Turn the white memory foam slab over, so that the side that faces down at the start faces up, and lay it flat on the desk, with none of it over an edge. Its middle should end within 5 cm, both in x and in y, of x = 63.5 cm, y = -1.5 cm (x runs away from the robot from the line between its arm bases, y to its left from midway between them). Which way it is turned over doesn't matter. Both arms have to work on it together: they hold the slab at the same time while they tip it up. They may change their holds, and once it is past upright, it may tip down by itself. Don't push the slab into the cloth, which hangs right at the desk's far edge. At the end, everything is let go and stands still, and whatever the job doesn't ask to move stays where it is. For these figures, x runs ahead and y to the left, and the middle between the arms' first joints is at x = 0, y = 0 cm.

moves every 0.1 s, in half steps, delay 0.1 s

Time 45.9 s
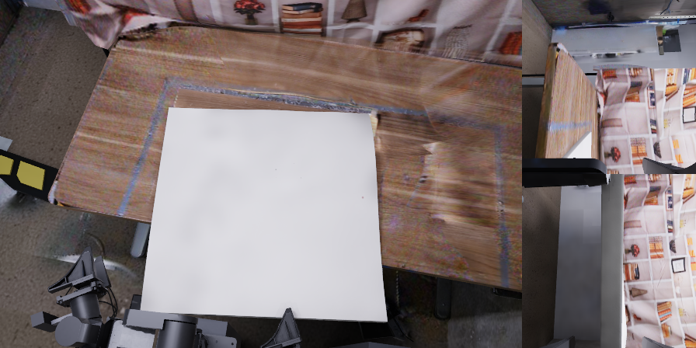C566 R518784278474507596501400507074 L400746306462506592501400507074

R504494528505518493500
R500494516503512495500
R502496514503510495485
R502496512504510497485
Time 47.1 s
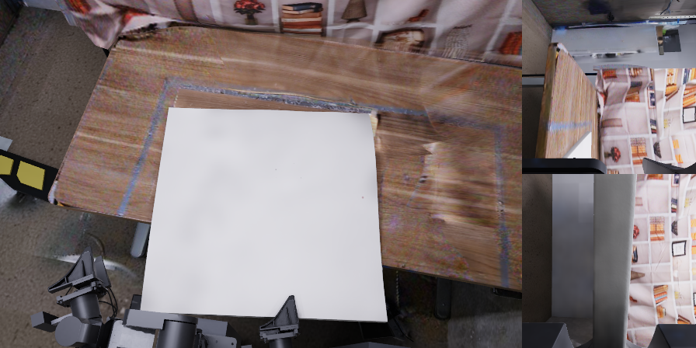C566 R520784285487506599499400505023 L400746306462506592501400507074

R496496499502504500478
R498496498502502500479
R498498500500502500479
hold
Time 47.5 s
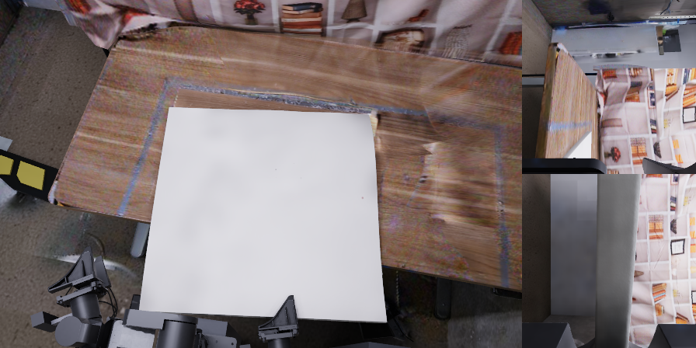C566 R520783285489505599499400505022 L400746306462506592501400507074

hold
hold
hold
R497490507
R492480513500502502490
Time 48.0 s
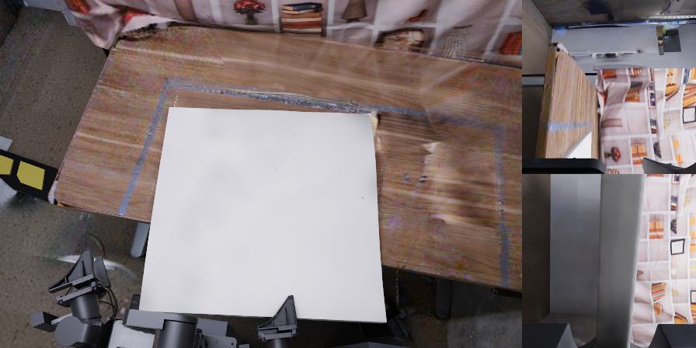C566 R520783285489505599498400505022 L400746306462506592501400507074

R486462526500504500490
R478448540500506500490
R468430556502510500490
R463422562504510497490
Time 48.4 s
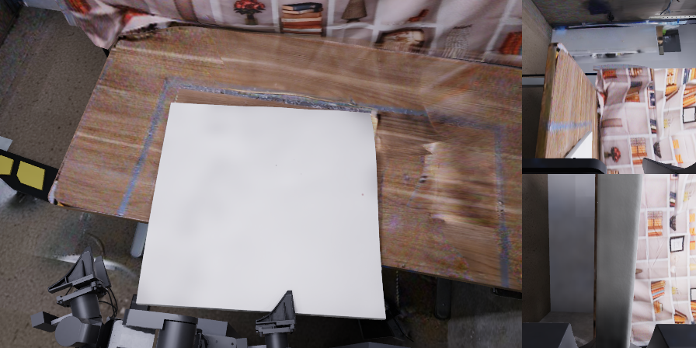C566 R517777290493505600500400505020 L400746306462506592501400507074

R458414569503510495490
R453404572503510495490
R444398571506508497490
R440398570506508497490
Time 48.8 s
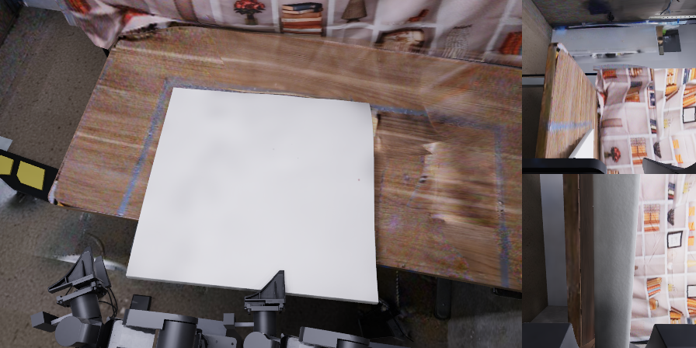C566 R512768301499504600500400504020 L400746306462506592501400507074

R434404559503504495490
R433404549
R439406536504498501490
R442410529505496505490
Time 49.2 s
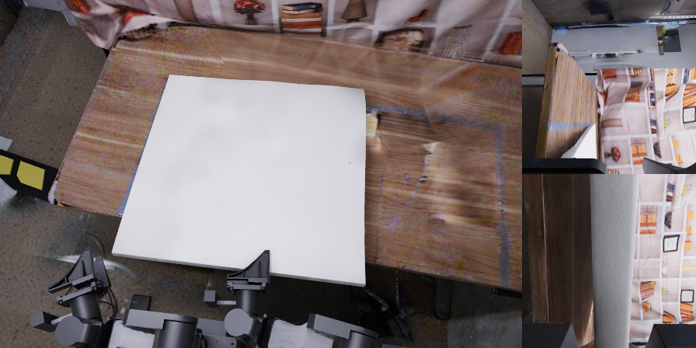C566 R503759310502505600495400505019 L400746306462506592501400507074

R450416520505496507490
R456420517506496511490
R467426511506496513490
R475430508506498515490
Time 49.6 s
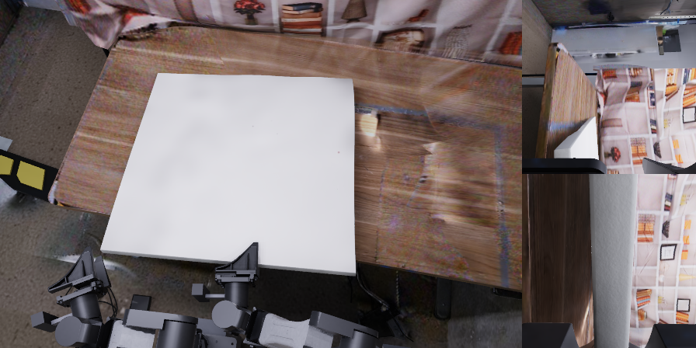C566 R496755314500506600493400506019 L400746306462506592501400507074

R485434506506500515490
R488436504506502515490
R490438504506502515490
R490436504506502515490
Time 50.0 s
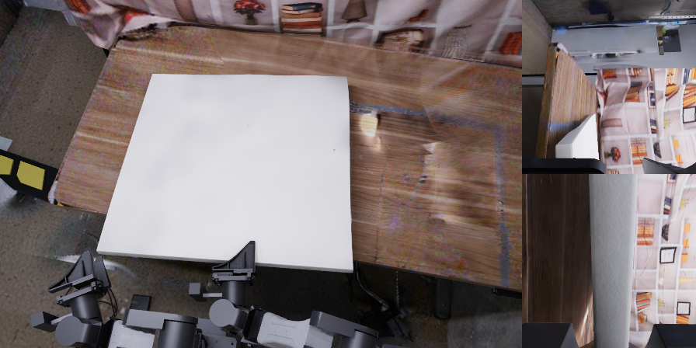C566 R495754314499507600493400506019 L400746306462506592501400507074

R492436503508502515490
R492436503508502513490
R494442503506502513490
R498454500506504513490
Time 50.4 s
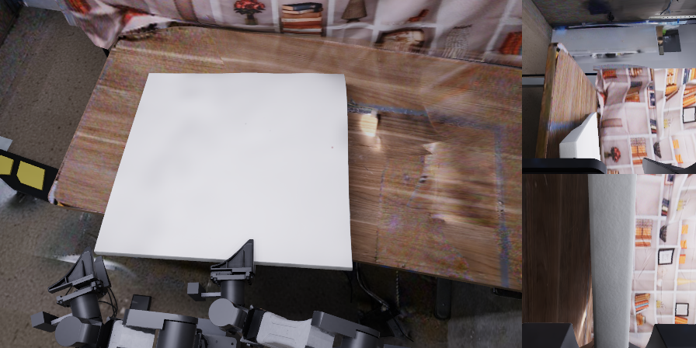C566 R494750314498505600494400505019 L400746306462506592501400507074

R502472500504504512490
R504494499
R506508499
R504512499
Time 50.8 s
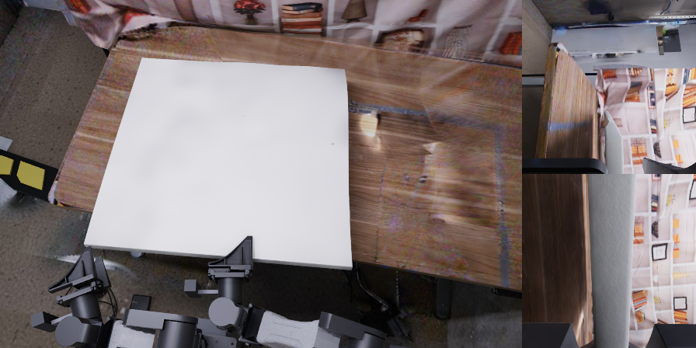C566 R493745314499503600500400503019 L400746306462506592501400507074

R502512500
R500510500
R498510500
R498510500
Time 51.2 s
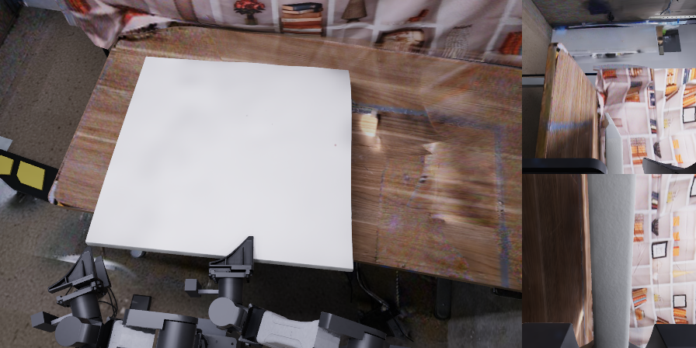C566 R494745314500503600500400503019 L400746306462506592501400507074

R498510500
R498510500
R498508500 L494492485499488496500
R498508500 L485484470499476492500
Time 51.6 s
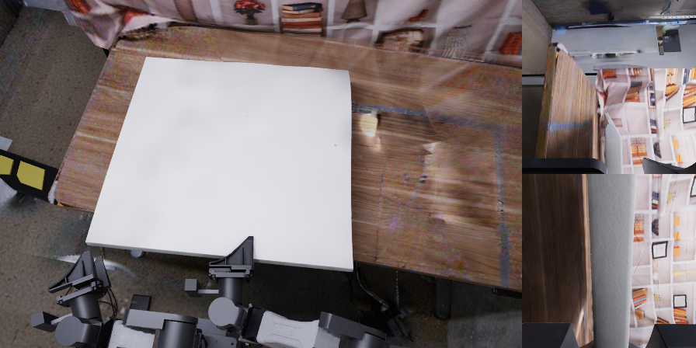C566 R494745314500503600500400503019 L400747306462507592500400507074

R498508500 L490484502499484496500
R498508500 L495486543503496504500
R498508500 L498498553502504500500
R500508500 L504504554503508495500
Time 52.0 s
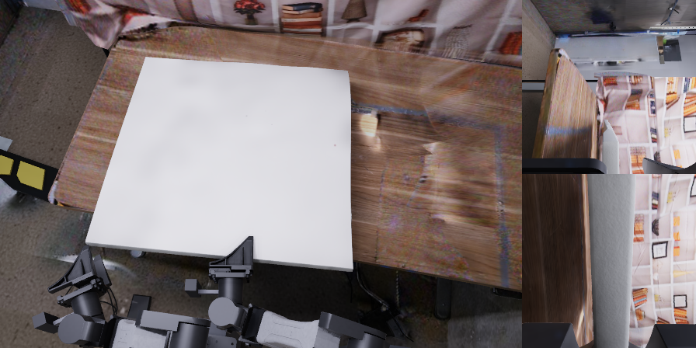C566 R494745314500503600500400503019 L400746308458508590498400507074

R500508500 L503500548504506497500
R500508500 L506496550504508499500
R502506500 L503494542504508499500
R502506500 L497490531
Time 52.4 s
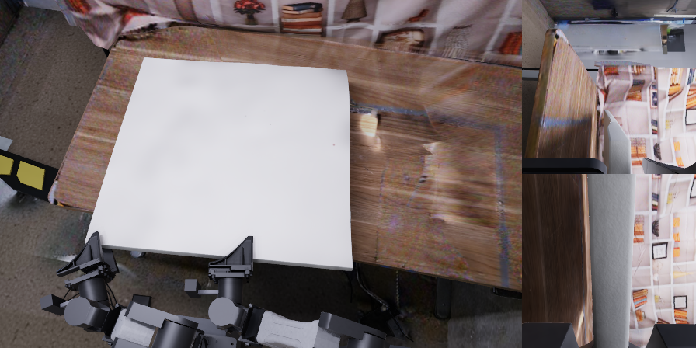C566 R494745314499503600500400503019 L403748315464508593496400507074

R502506500 L494486525502504502485
R502506500 L494482525503504504485
R502506500 L494482525503504506500
R502504500 L496486525503504504505
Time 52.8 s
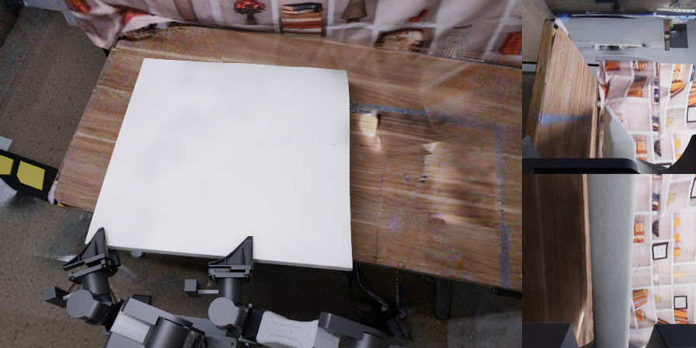C566 R494746314499503600500400503019 L404749319466508594495400507057

L495486523505504503500
L495484523505504505500
L495484521505504503500
L493482517503502504460
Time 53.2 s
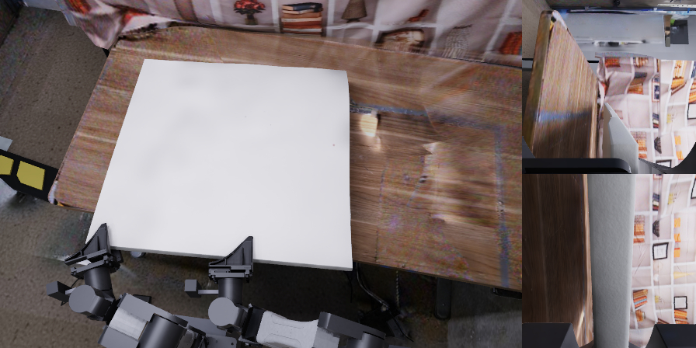C566 R494746314499503600500400503019 L406750322468508595495400507059

L490482512503502504460
L489482510503500506460
L491484509503500504477
L491484507502500502482
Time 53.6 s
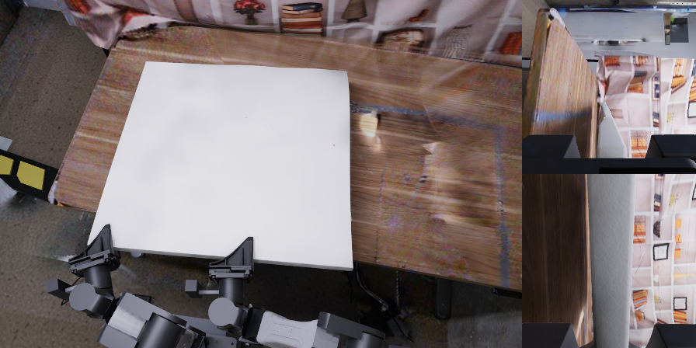C566 R494747314499504600498400504019 L406750322469508595496400507019

L491484507502500502482
L491484507502500502482
L491484505
L490488502
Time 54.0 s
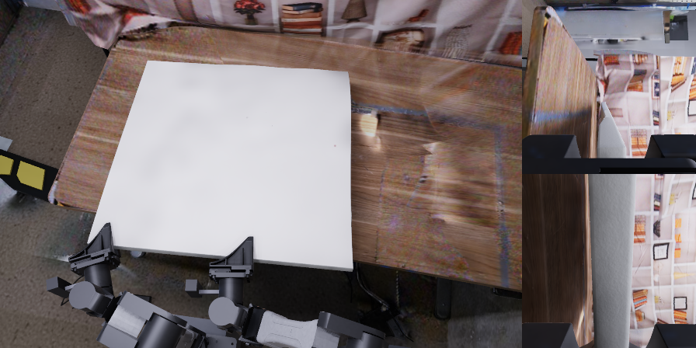C566 R494746315499504600498400504019 L406749323470507595497400507018

L490488500
L490488500
L492488501
L492488501
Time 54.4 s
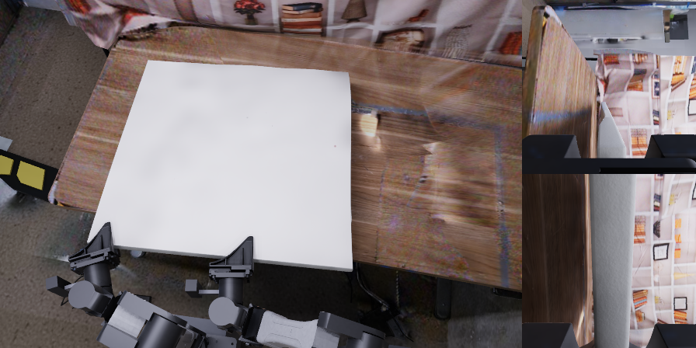C566 R494746315499504600499400504019 L406749323470507595497400507018

L492488501
L492488499
R496490501 L488476502504498501490
R490484504501500504490 L483462505505498503490
R487474510502502510490 L482434513505498509490
R484464515502502514490 L481412521506500513490
R485458519503502518490 L484386529507500519490
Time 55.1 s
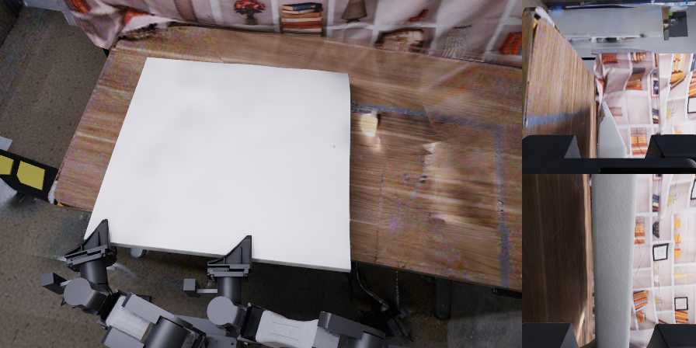C566 R492744315499503600503400503019 L404743325471506596502400507018

R487458522503502520490 L487376534508500523490
R488458524504500524490 L493364535510500527490
R488458526504498524490 L495358535510500527490
R488458526504498526490 L503352530511500531490
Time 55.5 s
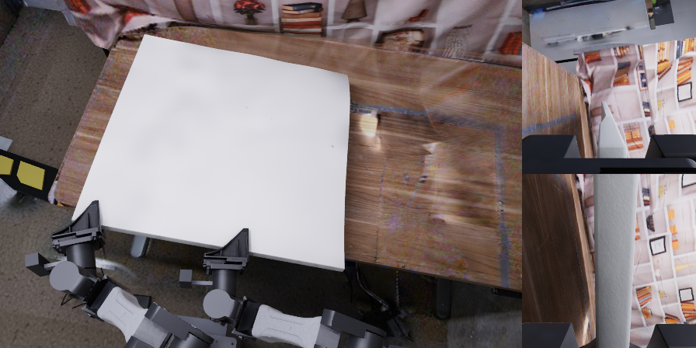C566 R490740318500501600516401501019 L404727331474501597515401505018

R490456528504498528490 L508346525511498533490
R492456530504498528490 L515342520513496532490
R494456529505498530490 L523340515513494534490
R497458531507498529490 L530342510513494534490
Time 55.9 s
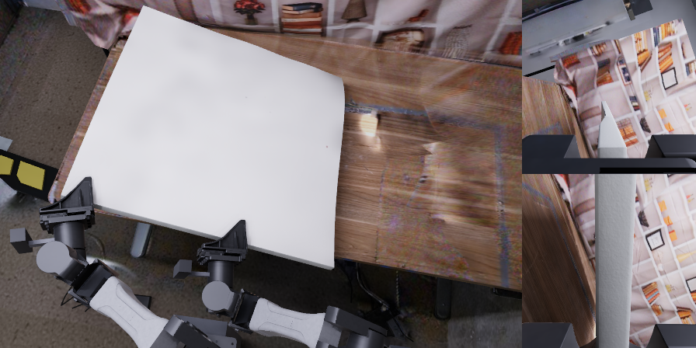C566 R488735322500499600534406499019 L406705337478494597533406502018

R497458531507498531490 L535340507515494534490
R497458531507498531490 L543340503516494536490
R497458533507500531490 L549342503518494536490
R495460533507500533490 L557344499518492538490
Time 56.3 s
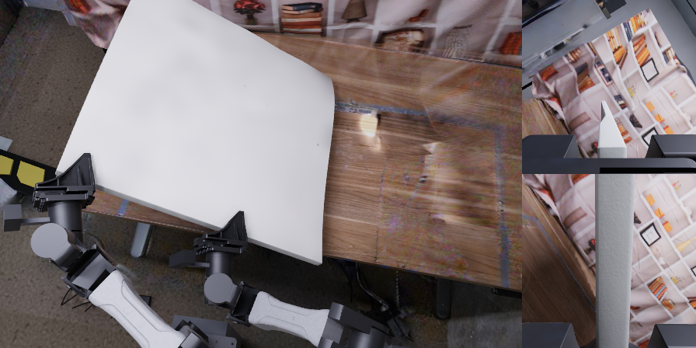C566 R487730326500495600552415495019 L413684341481487597552414498018

R495462535507500533490 L562344496518492538490
R491464534508500537490 L567346492521492541490
R487464534508498537490 L571350487521492541490
R483468535508498539490 L577356486521492543490
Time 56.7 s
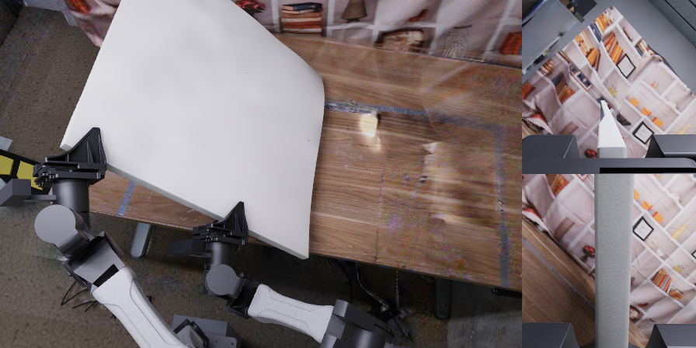C566 R486724330503491600571430491019 L426661343487478597570429493018

R481472535508498539490 L583362487519492544490
R478476538508500541490 L592374490519494546490
R474480539508500541490 L594384491517494546490
R470482539508500541490 L600396491518496548490
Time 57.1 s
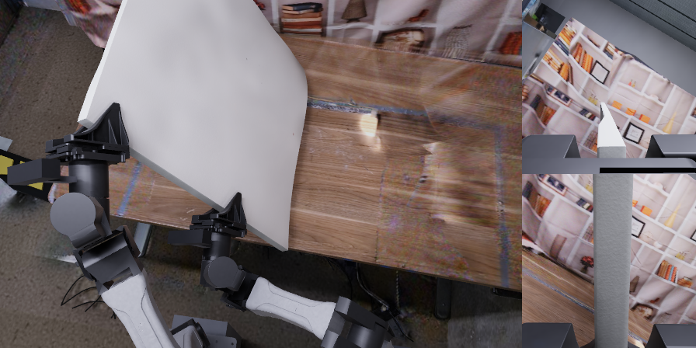C566 R484719334507487599586451487019 L442642344495469595586450488018

R469482537509498543490 L605402488518496548490
R467482537509498543490 L609416485518496548490
R465482538511498543490 L610424481518496548490
R461484538511496543490 L612438479518496548490
